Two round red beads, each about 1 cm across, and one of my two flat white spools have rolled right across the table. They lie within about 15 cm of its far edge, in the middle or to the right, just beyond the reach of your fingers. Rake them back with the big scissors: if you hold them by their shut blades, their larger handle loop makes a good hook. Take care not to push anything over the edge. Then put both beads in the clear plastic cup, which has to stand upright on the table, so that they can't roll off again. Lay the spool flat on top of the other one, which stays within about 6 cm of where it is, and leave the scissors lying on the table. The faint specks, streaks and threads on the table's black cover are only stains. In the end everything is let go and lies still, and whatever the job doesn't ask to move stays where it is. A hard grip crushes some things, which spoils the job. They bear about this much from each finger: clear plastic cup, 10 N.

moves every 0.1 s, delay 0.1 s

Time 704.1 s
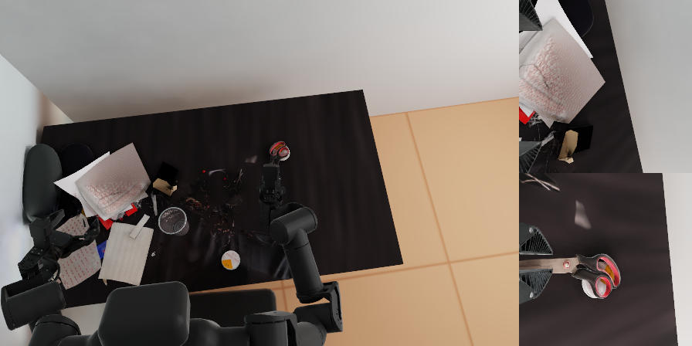C573 R511830349504575566600499496016e536781233 L364795312520558579597500476108e373783191

R499500484e496503486
R499491492
R499483496
R500479501
R499479502
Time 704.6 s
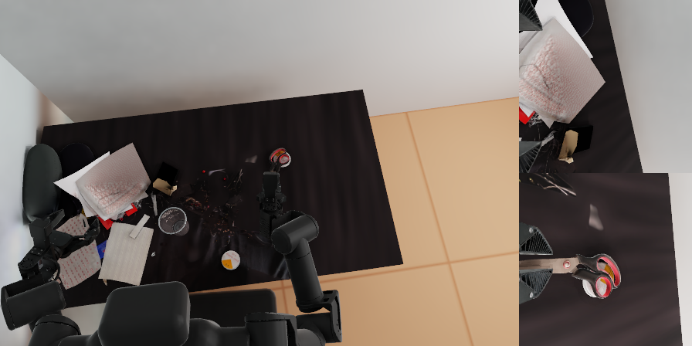C573 R511827342504576565600498496016e535782228 L364795312520558579597500476108e373783191

R499487502
R499494502
R499498500
hold
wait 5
R511505504503500500490
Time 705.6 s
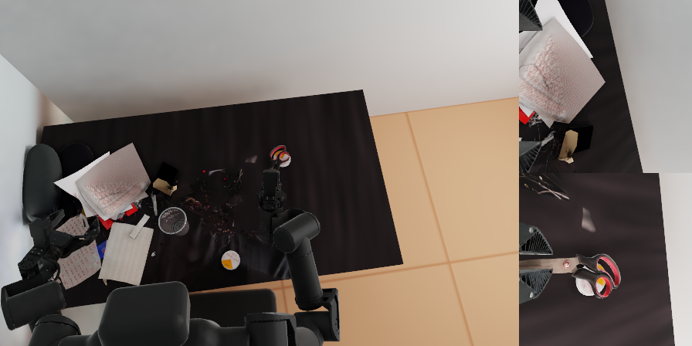C573 R511822343504575566600498496016e535782228 L364795312520558579597500476108e373783191

R522511508506500500490
R541522509508501498490
R549529510510500498490
R554533509511500498490
R552534508510500498490
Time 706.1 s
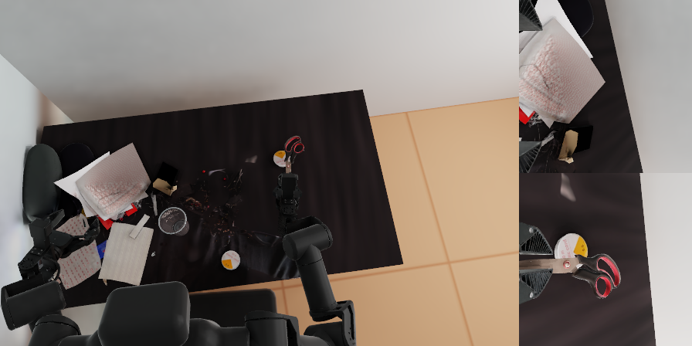C573 R527828351503562578600500496016e544778221 L364795312520558579597500476108e373783191

R539531505507500498490
R527528503504500499490e493505498
R512523500e490506500
R504518499
R500510501
